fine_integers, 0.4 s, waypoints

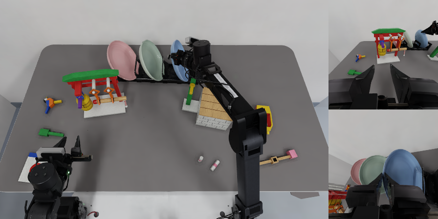R 610 -55 178, 69 58 -45, 30 -78 -55, 6. L 228 301 190, 94 1 -34, 1 -100 0, 40. Camera -3 -9 880, 45 -1 -89, 0 -100 1
61025,-5541,17815,-22211,-365,-10677,577,22850,30137,18971,-25613,-202,-18067,3950

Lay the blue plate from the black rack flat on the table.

60502,-1927,24515,-22257,-532,-10630,0,22841,30125,18953,-25613,-184,-18051,3950
